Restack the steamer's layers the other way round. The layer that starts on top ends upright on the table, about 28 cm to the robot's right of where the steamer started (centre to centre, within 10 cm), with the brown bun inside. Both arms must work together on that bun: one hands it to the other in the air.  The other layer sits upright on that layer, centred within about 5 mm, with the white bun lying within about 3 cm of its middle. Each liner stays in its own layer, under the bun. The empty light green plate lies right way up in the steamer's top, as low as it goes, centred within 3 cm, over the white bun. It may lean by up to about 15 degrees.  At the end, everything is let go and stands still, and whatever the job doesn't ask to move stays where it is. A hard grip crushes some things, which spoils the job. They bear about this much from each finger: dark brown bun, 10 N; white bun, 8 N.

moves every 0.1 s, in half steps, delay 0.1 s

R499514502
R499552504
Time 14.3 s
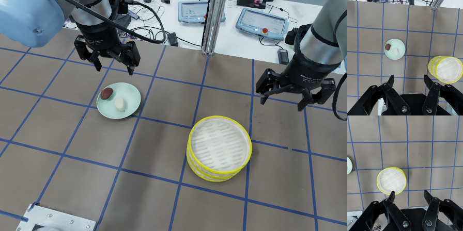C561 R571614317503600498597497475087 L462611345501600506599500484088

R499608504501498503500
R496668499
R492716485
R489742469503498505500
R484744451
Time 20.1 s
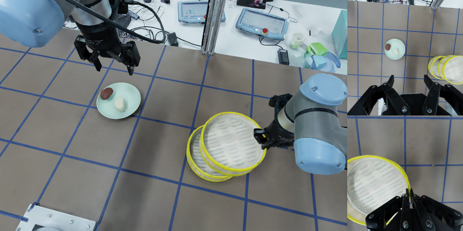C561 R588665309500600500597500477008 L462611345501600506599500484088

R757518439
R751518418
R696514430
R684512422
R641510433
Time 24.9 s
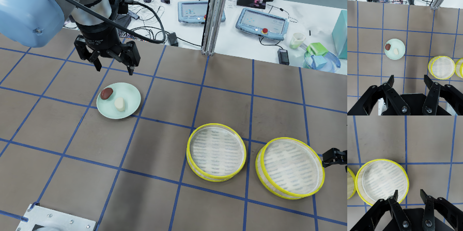C561 R636670293500600500597500477070 L462611345501600506599500484088

R500506500
R500508500
R500506500
hold
hold
hold
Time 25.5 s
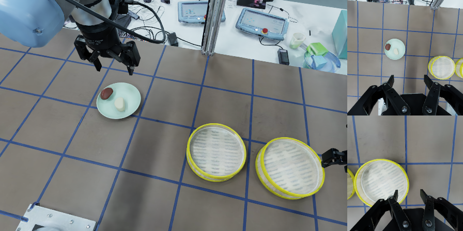C561 R637671293500600500597500477070 L462611345501600506599500484088

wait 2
L499502502
L498506506500504500500
L496512513499510502500
L493522521501518503500
L488532530501524504500
L485542539503532505500
L481552546502540507500
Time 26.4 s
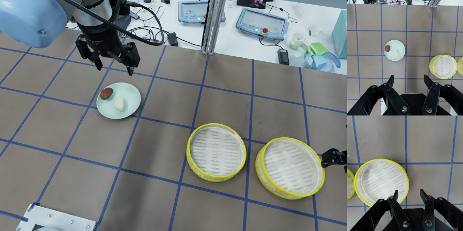C561 R637671293500600500597500477070 L462614348500600506597501476088

L479562554502546507500
L474570561501552509500
L469578564501558509500
L466586569501562511500
L461592570500568513500
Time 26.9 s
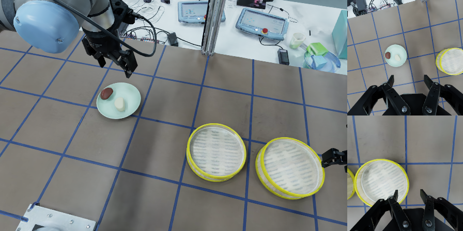C561 R637671293500600500597500477070 L458624356498600507588505452088

L459598571500570513500
L454602572500574515500
L452606571500576515500
L449608568500578515500
L446612565497580516500
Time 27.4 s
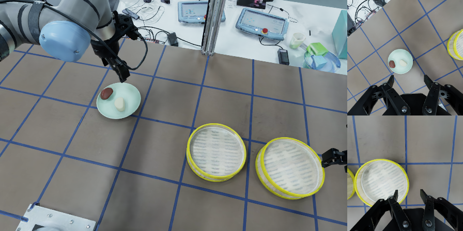C561 R637671293500600500597500477070 L452638367494599509563511423088

L445612562497580516500
L441614559497582516500
L441612555495580515500
L443612549495580517500
L442610544495578517500
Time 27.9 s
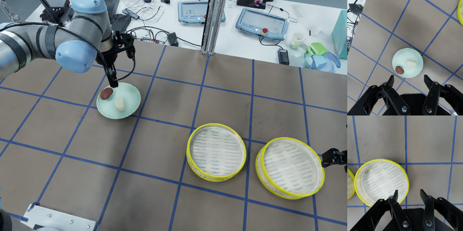C561 R637671293500600500597500477070 L444655376491599511525513404088

L444606539495576517500
L443602534493572517500
L445596529493568515500
L448590525493564515500
L452584520492560512500
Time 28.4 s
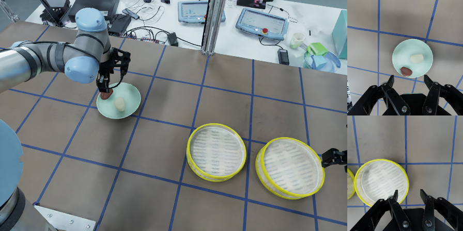C561 R637671293500600500597500477070 L436669381487598512490511401088

L455578517492554512500
L460570514493550510500
L465560512494542511500
L470550507495536509500
L475540505496528507500
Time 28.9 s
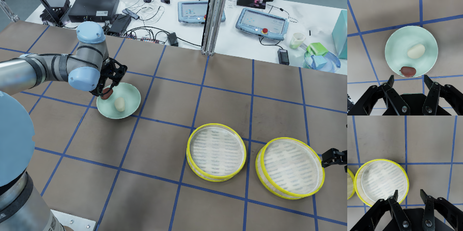C561 R637671293500600500597500477070 L429680384484598513461506408088

L482530503496520505500
L489520503497514503500
L493512502499508502500
L496508501
L496504499
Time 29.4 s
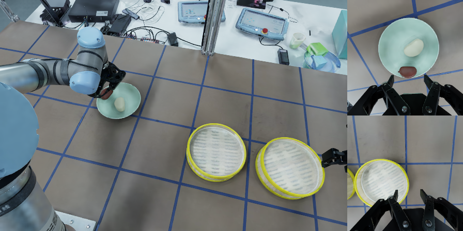C561 R637671293500600500597500477070 L427684384483598513453504412088

hold
hold
hold
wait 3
L499510502497498501494
L499522504497498501494
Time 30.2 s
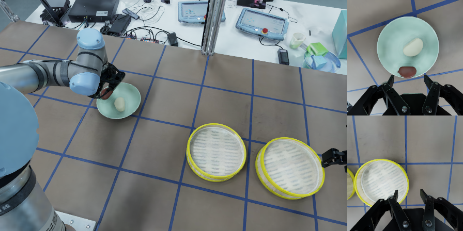C561 R637671293500600500597500477070 L427684384483598513453504412088

L498530506495498503494
L498538508
L498542508495498503500
L498540508
L498534506
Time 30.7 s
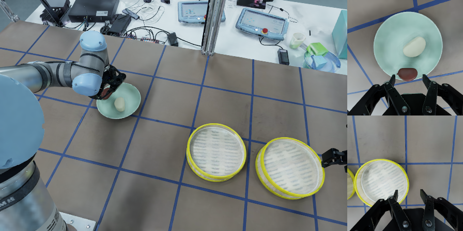C561 R637671293500600500597500477070 L426689385482598510454501411081

L498528506
L499522504
L499518504
L499512502498500499479
L499506502498500499479
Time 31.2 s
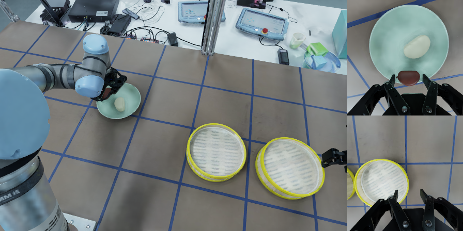C561 R637671293500600500597500477070 L426693385482598510454500411081

L500502500498500499479
hold
L502498501500500500485
hold
L501498503
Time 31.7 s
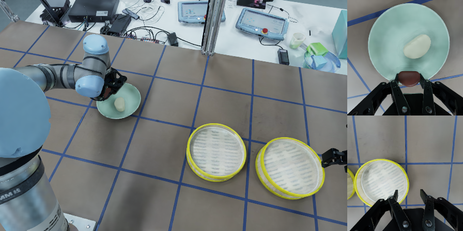C561 R637671293500600500597500477070 L426693385482598509454500411060

L501496503
L502480501
L504466499
L513448493497510497500
L522436490495518494500
L536436484492532487500
L547438479489542482500
L539454483492536485500
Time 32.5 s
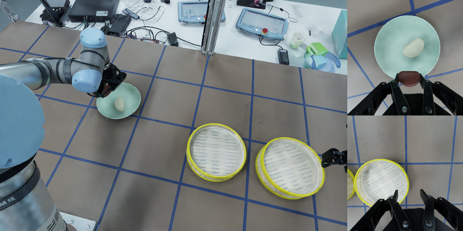C561 R637671293500600500597500477070 L429685384485599508446499416060

L529468488493526487500
L515482492498516493500
L508490496499508497500
L503494499
hold
